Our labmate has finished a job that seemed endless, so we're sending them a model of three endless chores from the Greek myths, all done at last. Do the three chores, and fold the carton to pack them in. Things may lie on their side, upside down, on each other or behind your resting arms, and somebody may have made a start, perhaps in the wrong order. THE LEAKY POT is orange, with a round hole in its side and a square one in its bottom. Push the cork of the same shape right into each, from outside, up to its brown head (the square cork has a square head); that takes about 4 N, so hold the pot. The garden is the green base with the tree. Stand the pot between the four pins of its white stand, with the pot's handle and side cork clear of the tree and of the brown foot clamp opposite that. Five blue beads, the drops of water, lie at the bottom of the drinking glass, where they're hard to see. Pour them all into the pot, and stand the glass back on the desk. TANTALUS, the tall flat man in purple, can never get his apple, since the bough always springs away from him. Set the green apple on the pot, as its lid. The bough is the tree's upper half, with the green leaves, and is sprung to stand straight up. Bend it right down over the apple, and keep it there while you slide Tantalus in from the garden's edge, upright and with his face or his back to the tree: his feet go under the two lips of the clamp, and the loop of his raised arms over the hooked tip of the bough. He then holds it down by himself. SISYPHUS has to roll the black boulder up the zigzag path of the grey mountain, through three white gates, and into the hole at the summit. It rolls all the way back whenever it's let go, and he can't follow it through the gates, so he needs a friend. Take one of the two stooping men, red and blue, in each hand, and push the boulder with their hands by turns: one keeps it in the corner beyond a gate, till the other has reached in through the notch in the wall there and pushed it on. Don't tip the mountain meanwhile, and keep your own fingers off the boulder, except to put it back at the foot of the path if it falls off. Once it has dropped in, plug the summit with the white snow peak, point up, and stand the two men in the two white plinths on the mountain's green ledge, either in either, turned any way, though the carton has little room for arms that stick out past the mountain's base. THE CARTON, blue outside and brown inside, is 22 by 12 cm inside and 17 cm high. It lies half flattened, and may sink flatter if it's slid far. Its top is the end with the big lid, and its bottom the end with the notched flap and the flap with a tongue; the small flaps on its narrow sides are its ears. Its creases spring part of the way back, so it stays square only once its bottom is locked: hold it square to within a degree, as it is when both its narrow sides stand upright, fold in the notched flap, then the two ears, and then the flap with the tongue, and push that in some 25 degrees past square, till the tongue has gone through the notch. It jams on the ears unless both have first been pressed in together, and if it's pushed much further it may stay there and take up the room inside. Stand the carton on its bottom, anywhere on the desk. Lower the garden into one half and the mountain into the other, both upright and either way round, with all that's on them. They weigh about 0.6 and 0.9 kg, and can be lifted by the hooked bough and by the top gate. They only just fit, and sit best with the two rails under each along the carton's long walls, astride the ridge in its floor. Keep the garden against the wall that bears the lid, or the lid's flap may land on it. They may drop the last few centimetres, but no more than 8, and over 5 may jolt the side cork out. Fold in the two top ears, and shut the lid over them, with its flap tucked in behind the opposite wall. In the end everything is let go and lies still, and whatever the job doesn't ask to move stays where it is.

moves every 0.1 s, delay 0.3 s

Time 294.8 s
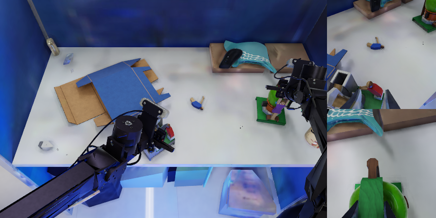C556 R608676395511565575598503483022 L502662349554544572580499441023

R505492504504501497490
R505495503503501497490
R505498502502501498490
R505500501
R505500501
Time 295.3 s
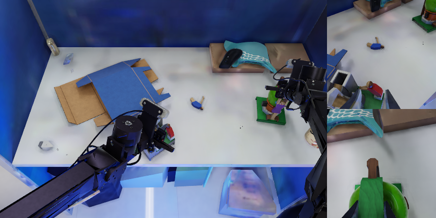C556 R608677395512564576598502483022 L502662349554544572580499441023

R505500500
R505500500
R505500500
R504500499
R504500499
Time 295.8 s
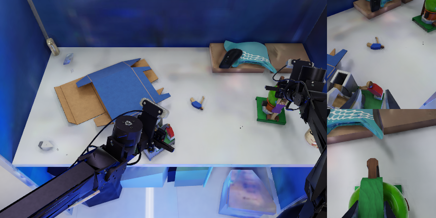C556 R608677395512563577598502483022 L502662349554544572580499441023

R505500499
R505499500
R505500500
R505500499500501498529
R504500500500501498529
R506498500500501497523
R507491502503501497505
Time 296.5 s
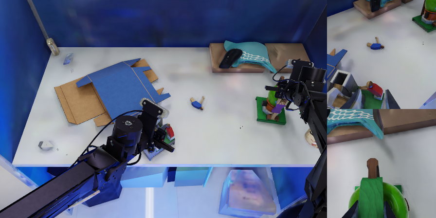C556 R607677395511563577599502483024 L502662349554544572580499441023

R507489503504501496500
R507489503504501496500
R506488504504501496500
R506487504504501496500
R506487504504501496500
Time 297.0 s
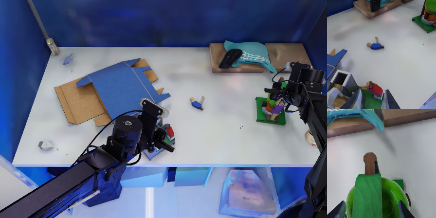C556 R607680394511566575598503483049 L502662349554544572580499441023

R504475496504501496500
R502463488504501496500
R491461487503498496500
R481469491501496496500
R472487498498494496500
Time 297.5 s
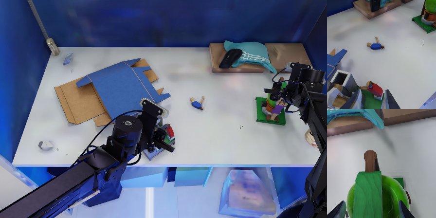C556 R607678393511566574598503483049 L502662349554544572580499441023

R467496505498492496500
R468499508499492496500
R483496507501495495500
R484497507500495495500
R479499509500494495500
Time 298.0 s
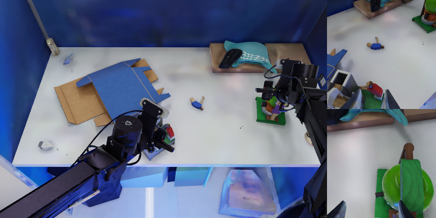C556 R594673389503570572600503492049 L502662349554544572580499441023

R470503510499492496500
R481498508500495496500
R482497509501495496478
R479499511501495496478
R471504512499493496487
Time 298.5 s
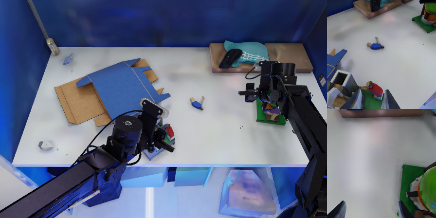C556 R580678391497574567600502503049 L502662349554544572580499441023

R481500509500495497500
R484501509501495497500
R481504513502495496500
R473509515501494496500
R482503511502495497500
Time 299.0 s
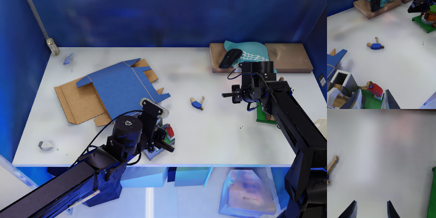C556 R568682393491578562599502512028 L502662349554544572580499441023

R485502511502496497500
R482504515502496497500
R474510516500494497500
R481504510501495497500
R484502511502496497500
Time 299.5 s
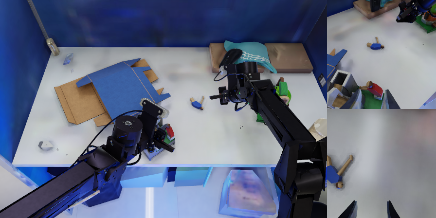C556 R558688395487580559598502519028 L502662349554544572580499441023

R481504515502495497500
R477509515501494497500
R481505510501495497500
R486500510502496498500
R489499512503497498500
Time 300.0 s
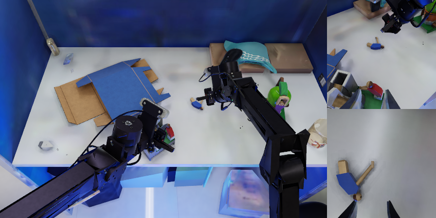C556 R545697399483583553596502527028 L502662349554544572580499441023

R490501511503497498500
R491499509503497498500
R491496509503497498500
R493494509504497498500
R496495508503498498500
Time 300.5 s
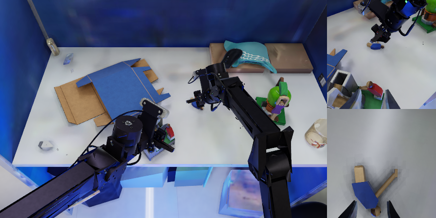C556 R537703401481585549595503532028 L502662349554544572580499441023

R496495508503498498500
R496495508504498498500
R495495508504498498500
R498493509504498498500
R501491508504499498500
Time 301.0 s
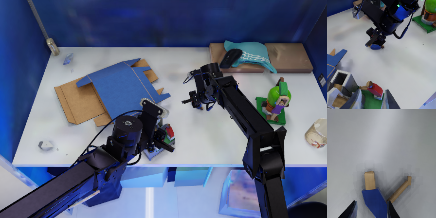C556 R533705402480586547594503534028 L502662349554544572580499441023

R502491506504499498500
R502491507505499499500
R502491507505499499500
R502490507505499498500
R502488508505499498500
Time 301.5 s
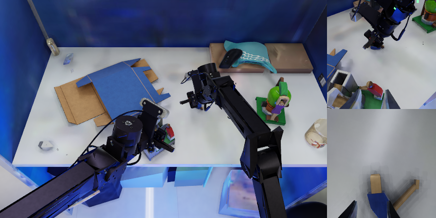C556 R532706402479586546593503536028 L502662349554544572580499441023

R502488508505499498500
R503488508505499498500
R503490507505500498500
R503491507505500498500
R503490507505500498500
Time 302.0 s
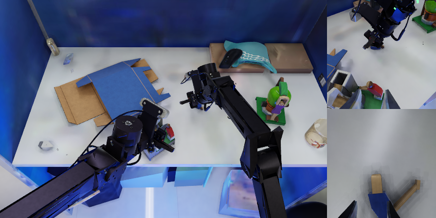C556 R531705402479586546593504536028 L502662349554544572580499441023

R502488508505499499500
R502488508505499499500
R502488508505500498500
R502489508505500498500
R503490508505500498500
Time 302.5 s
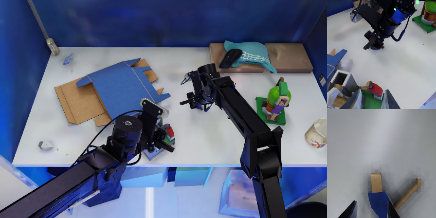C556 R532706402479586546593504536028 L502662349554544572580499441023

R503491507505500498500
R503491507505500498500
R504490508505500498500
R503488509505500498500
R503488509505500498500
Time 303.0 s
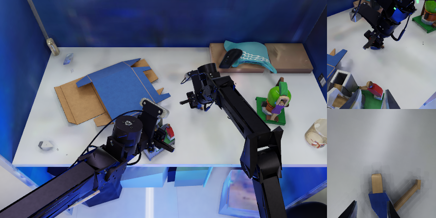C556 R531706402479586546593504536028 L502662349554544572580499441023

R503490507505500498500
R504492506504500498500
R504491507505500498500
R503489508505499498500
R503488508505499498500
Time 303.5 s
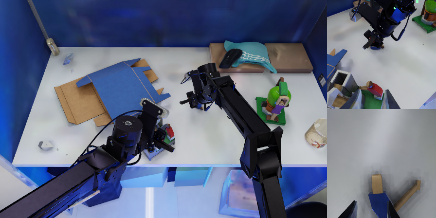C556 R531706402479586546593504536028 L502662349554544572580499441023

R503488508505500499500
R503490507505500498500
R502490507505500498500
R502489508505499498500
R503489508505500498500
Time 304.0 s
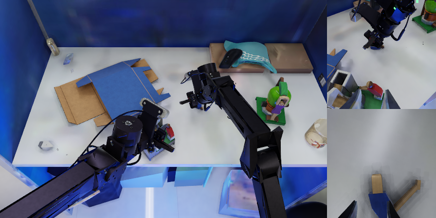C556 R531706402479586546593504536028 L502662349554544572580499441023

R503489508505500498500
R503490507505500498500
R503490507505500498500
R503490507505500498500
R503489508505500498500
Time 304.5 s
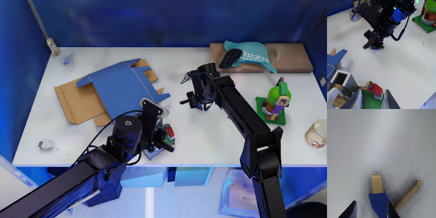C556 R531706402479586546593504536028 L502662349554544572580499441023

R504488508506500499500
R503489512506499499500
R502489515506499498500
R501490516506499498500
R503494513504499498500
